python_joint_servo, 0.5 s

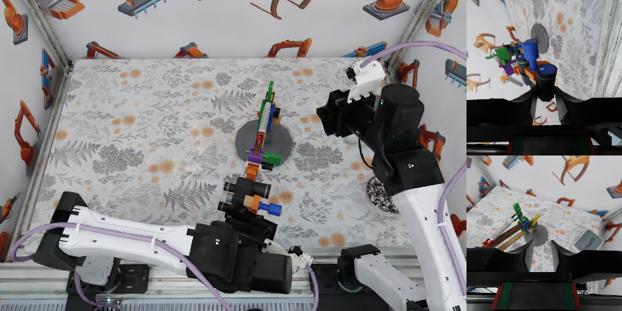R joints 11 53 65 -30 -12 -2, 298 -219 333, 88 36 -30, 38 -93 -1, 39. L joints -100 95 91 -70 -49 19, 82 -20 245, 70 -30 -65, -61 21 -76, 38. Camera -177 -3 948, 50 -1 -87, 0 -100 1
right.servo_j([0.199, 0.927, 1.136, -0.518, -0.204, -0.039])
right.gripper.move(0.039)
left.servo_j([-1.737, 1.660, 1.587, -1.227, -0.862, 0.335])
left.gripper.move(0.038)

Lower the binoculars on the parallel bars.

right.gripper.move(0.040)
left.servo_j([-1.684, 1.604, 1.646, -1.254, -0.849, 0.454])
left.gripper.move(0.000)
